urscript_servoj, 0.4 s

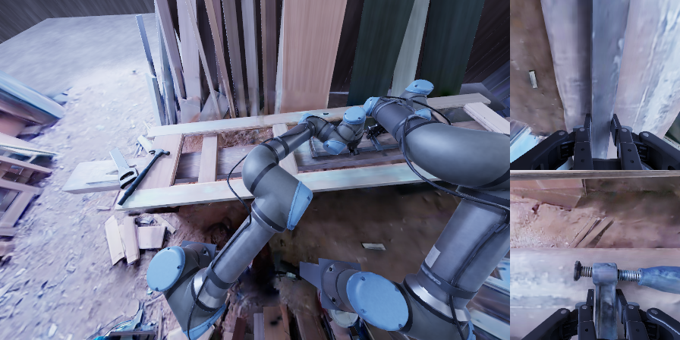R joints -100 -137 -68 -64 92 -22, 740 -564 30, 5 2 -100, 20 -98 -1, 31. L joints -128 -155 -42 -53 76 -142, 628 -430 31, 14 -37 -92, 98 21 6, 29. Camera 76 -2 758, 47 11 -88, 11 -99 -7
servoj([-1.7455, -2.3898, -1.1868, -1.1132, 1.6028, -0.3812]) # right
rq_move(163) # right
servoj([-2.2315, -2.7033, -0.7262, -0.9209, 1.3261, -2.4701]) # left
rq_move(171) # left

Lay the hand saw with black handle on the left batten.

servoj([-1.7459, -2.3876, -1.1975, -1.1030, 1.6023, -0.3816]) # right
rq_move(112) # right
servoj([-2.2307, -2.7093, -0.7212, -0.9201, 1.3253, -2.4680]) # left
rq_move(118) # left
